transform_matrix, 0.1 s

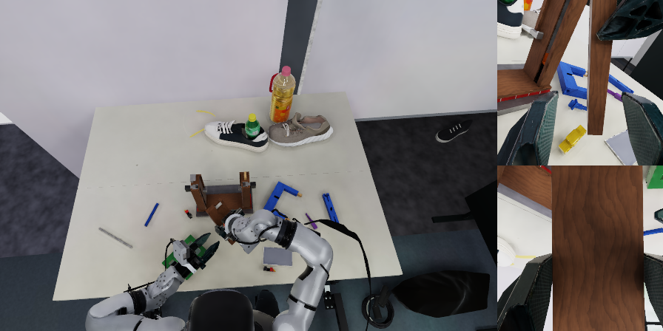R 303 13 190, 42 36 -83, -68 73 -4, 56. L 258 57 146, 69 -72 2, -66 -62 42, 44. Camera 36 -40 1035, 47 -3 -88, -5 -100 1
right matrix: -0.594 -0.684 0.423 0.303 -0.586 0.728 0.356 0.013 -0.552 -0.036 -0.833 0.190; gripper: 0.056
left matrix: 0.289 -0.664 0.690 0.258 0.302 -0.621 -0.724 0.057 0.908 0.417 0.021 0.146; gripper: 0.044

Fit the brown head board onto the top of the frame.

right gripper: 0.015
left matrix: 0.294 -0.677 0.675 0.254 0.306 -0.602 -0.737 0.051 0.906 0.423 0.030 0.150
